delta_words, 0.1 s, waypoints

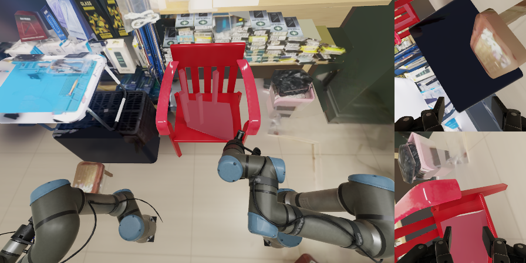R 143 756 363, 26 72 65, -33 70 -64, 48. L -792 932 121, 26 22 94, -53 85 -5, 68. Camera 1226, -5 88 48, 100 6 0

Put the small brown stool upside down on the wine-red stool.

R right 38 up 19 near 12 tipnear 4 ccw 2 tipleft 3 close 1 L left 7 down 43 near 6 tipaway 2 ccw 2 tipright 9 close 1
